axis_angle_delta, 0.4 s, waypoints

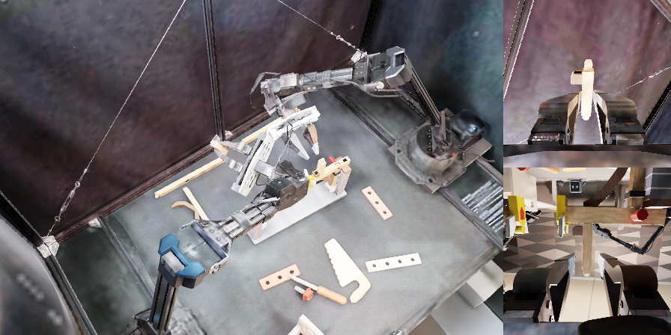R 150 -100 200, -98 11 -16, -11 -99 -1, 24. L 255 111 282, 93 33 -17, -37 83 -41, 12. Camera -285 417 1215, 41 -31 -86, -59 -80 0

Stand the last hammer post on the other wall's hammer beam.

right position: 0.0 0.0 0.0; gripper: 2.5
left position: -9.9 -6.9 2.8; rotation: 0.48 -0.53 -0.70 26.8; gripper: 0.0
